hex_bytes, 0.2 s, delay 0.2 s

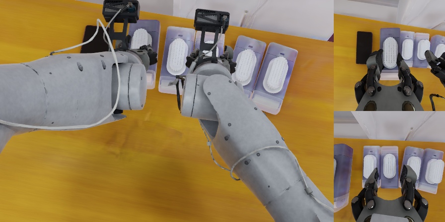R 103 778 408, 10 69 72, 99 0 -13, 62. L -64 745 404, 8 73 68, 100 -7 -5, 35. Camera 882, 0 95 33, 100 0 0

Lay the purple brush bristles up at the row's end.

8008008008008008007C08217FE8507F186F85AFFF
